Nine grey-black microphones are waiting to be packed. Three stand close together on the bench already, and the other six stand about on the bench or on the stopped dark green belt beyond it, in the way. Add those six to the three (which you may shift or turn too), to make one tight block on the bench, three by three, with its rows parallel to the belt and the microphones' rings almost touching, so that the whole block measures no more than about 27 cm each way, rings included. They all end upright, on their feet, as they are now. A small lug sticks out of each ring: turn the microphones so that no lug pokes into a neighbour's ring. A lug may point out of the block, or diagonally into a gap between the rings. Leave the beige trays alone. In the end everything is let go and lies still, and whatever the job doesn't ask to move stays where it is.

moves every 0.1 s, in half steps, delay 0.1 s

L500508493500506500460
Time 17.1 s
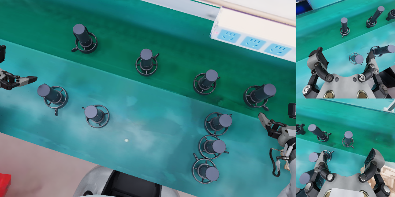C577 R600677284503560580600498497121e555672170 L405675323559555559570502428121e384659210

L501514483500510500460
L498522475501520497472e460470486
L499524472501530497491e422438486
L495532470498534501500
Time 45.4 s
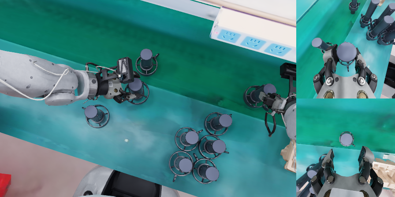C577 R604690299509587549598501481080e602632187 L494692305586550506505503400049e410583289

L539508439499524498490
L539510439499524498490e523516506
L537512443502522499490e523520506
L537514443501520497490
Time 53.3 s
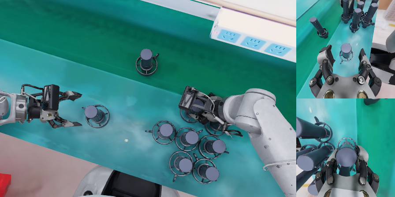C577 R535702292454587517537501593051e594640204 L448689287592540499497504400079e390580281

R498496497 L490504499
L494502499
hold
hold
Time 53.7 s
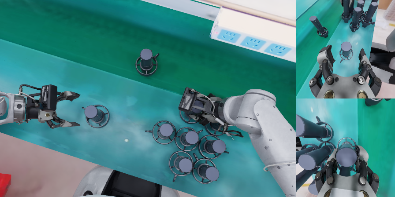C577 R535701292453587517536501593051e594639203 L447689286591540499497504400079e390582282

hold
R506502491 L510520501
R511504483 L520538501
R513506480 L532554501
R511504483 L536562500
R508502490 L525542498e496546505
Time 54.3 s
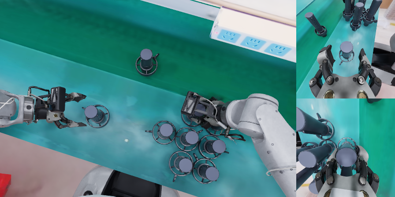C577 R537702289453587517536501593051e595639201 L451697287591540499497504400079e391587283

R504504495 L519534497e494538502
R502504496 L521536503
R501504497e507488500 L517530501
R502504499e507486503 L512518500
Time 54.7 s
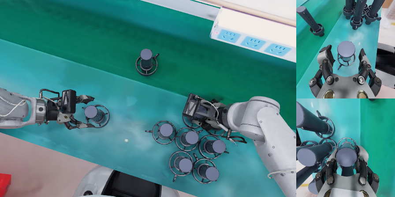C577 R537704287453587517536502593051e596638200 L456705287592540499497504400079e391595285

R503500501501500497520 L506508501500498500460
R502498503502502499519 L504504502500498500460
R501498502502500499515 L501502502500500500460
L500502500500500500478
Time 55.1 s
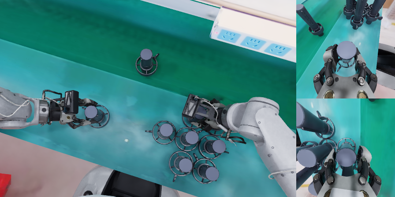C577 R538704288453587517536501593068e597637200 L456706287592540499498503400048e392597285

L500502500500500500478
L500502500500500500478
hold
R506492498 L505492497
R511482495 L508484495
R522464493 L523476480500502500490
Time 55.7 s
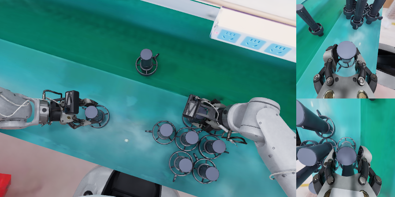C577 R538703287454587517536501593069e597636200 L457706286591541499498503400048e392596285

R529452493 L538472470502504499490
R539444494 L549474461501508497490
R541444493 L552480459501510497490
R542448492 L555482457501510497490
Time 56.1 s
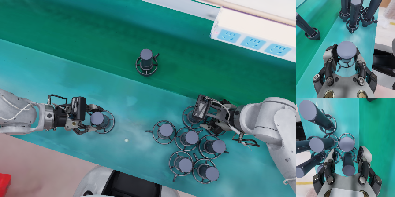C577 R545692284453587517536501593069e601631196 L464702279591541496493504400048e394593286

R540452488 L555484457499512498490e513500506
R534462490 L554486455498512497490e513502506
R528468491 L555486457499512496490
R519476492 L554492451499514498490
